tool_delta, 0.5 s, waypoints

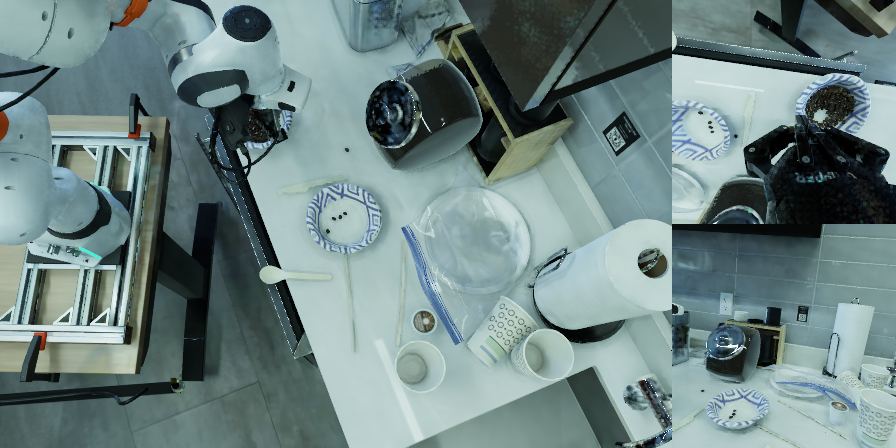R -138 998 510, -2 100 -2, -48 1 88, 6. Camera 1071, 0 95 30, 100 0 0

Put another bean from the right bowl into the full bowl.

R503570530499497499494
